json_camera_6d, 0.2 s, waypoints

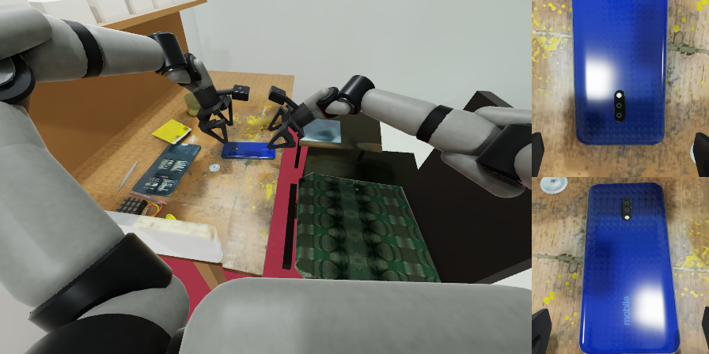R 17 -121 605, -76 43 48, 4 -72 70, 90. L -115 -137 599, 34 66 67, -4 72 -69, 90. Base. Camera 409, 0 -70 -72
{"right": {"position": [0.017, -0.121, 0.605], "rotation": [-0.644, -0.549, -0.533, 0.036, -0.717, 0.696], "gripper": 0.090}, "left": {"position": [-0.115, -0.137, 0.599], "rotation": [0.941, -0.208, -0.268, -0.039, 0.718, -0.695], "gripper": 0.090}, "base": [0.000, 0.000, 0.000]}

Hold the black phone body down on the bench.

{"right": {"position": [0.010, -0.114, 0.612], "rotation": [-0.644, -0.549, -0.532, 0.031, -0.714, 0.700], "gripper": 0.090}, "left": {"position": [-0.115, -0.128, 0.608], "rotation": [0.941, -0.208, -0.268, -0.039, 0.717, -0.696], "gripper": 0.090}, "base": [0.000, 0.000, 0.000]}
